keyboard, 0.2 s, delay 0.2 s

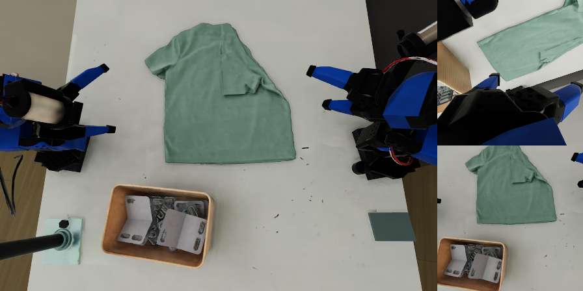R 144 366 164, -61 73 30, 63 68 -38, 69. L -202 360 138, 68 73 6, 20 -26 94, 83. Camera 498, -7 97 24, 100 7 0

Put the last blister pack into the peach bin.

L> x1
